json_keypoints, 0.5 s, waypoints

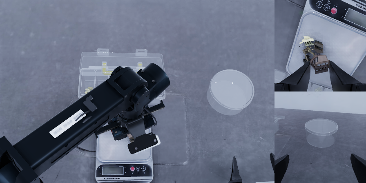R 238 -291 112, 97 8 -22, 9 -99 4, 88. L 312 3 101, 3 -4 -100, -41 91 -4, 25. Camera 8 14 892, 46 -3 -89, 2 -100 4
{"right": {"points": [120.9, -300.8, 137.6, 232.6, -237.2, 109.7, 242.7, -344.4, 113.6]}, "left": {"points": [308.5, 7.9, 220.8, 302.2, 24.1, 99.9, 320.8, -17.4, 101.9]}}

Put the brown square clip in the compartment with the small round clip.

{"left": {"points": [365.2, 21.4, 218.2, 367.0, 17.4, 96.6, 401.1, -3.4, 104.6]}}
